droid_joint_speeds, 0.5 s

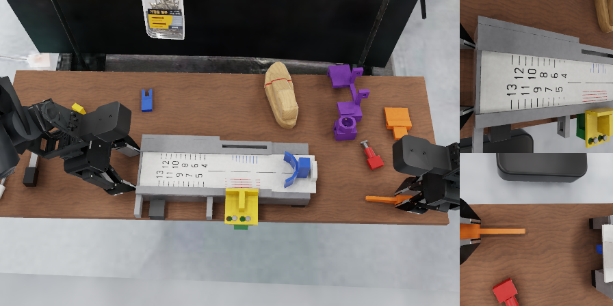R joints -41 -54 63 -79 -4 13 62, 455 -316 116, 1 35 -94, 100 -2 0, 16. L joints -69 44 -105 -74 40 7 -42, 483 165 121, 2 -57 -82, -100 -4 0, 62. Camera 144 -27 936, 42 2 -91, 5 -100 0

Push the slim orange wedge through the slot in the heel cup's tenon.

[-0.13, 0.22, 0.05, 0.01, 0.07, 0.17, 0.07, 1.00, 0.00, 0.00, 0.00, 0.00, 0.00, 0.00, 0.00, 0.42]
